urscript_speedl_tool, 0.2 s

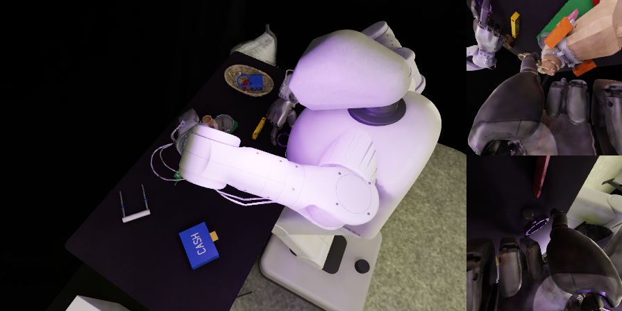R 221 1028 694, 25 89 -39, 95 -15 28, 74, tips -59 -52 202, -58 -142 202, -25 -77 96, -5 -81 91, 14 -87 80. L -114 893 662, 29 87 40, -80 0 60, 77, tips -53 51 200, -53 142 199, -22 72 103, -2 75 100, 16 82 87. Camera 1045, 0 86 51, 100 0 0

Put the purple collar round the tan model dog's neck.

speedl(in_tool([-0.001, 0.001, 0.003, -0.01, -0.01, 0.00]), a=5) # right
rq_move(61) # right
set_thumb([0.000, 0.000, 0.000]) # right
set_index([0.000, 0.000, 0.000]) # right
set_middle([0.000, 0.000, 0.000]) # right
set_ring([0.000, 0.000, 0.000]) # right
set_little([0.000, 0.000, 0.000]) # right
speedl(in_tool([0.000, 0.000, 0.000, 0.00, 0.00, 0.00]), a=5) # left
rq_move(41) # left
set_thumb([0.000, 0.000, 0.000]) # left
set_index([0.000, 0.000, 0.000]) # left
set_middle([0.000, 0.000, 0.000]) # left
set_ring([0.000, 0.000, 0.000]) # left
set_little([0.000, 0.000, 0.000]) # left
